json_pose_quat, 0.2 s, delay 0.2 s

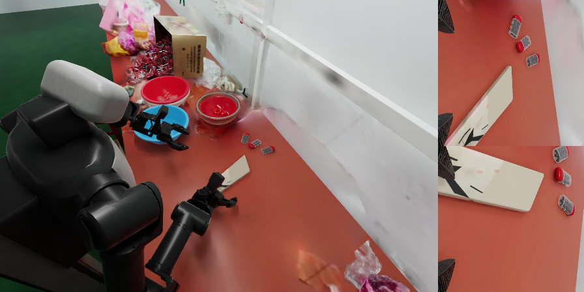R 439 -172 39, 79 -5 -61, -9 -100 -4, 92. L 464 108 176, 59 -58 -56, -71 -71 0, 91. Camera -18 -500 966, 51 44 -73, 65 -76 0
{"right": {"position": [0.439, -0.172, 0.039], "rotation": [0.003, 0.896, -0.047, 0.441], "gripper": 0.092}, "left": {"position": [0.464, 0.108, 0.176], "rotation": [0.178, 0.816, -0.338, 0.434], "gripper": 0.091}}

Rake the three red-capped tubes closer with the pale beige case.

{"right": {"position": [0.408, -0.113, 0.038], "rotation": [0.018, 0.908, -0.054, 0.416]}, "left": {"rotation": [0.178, 0.816, -0.337, 0.435], "gripper": 0.092}}
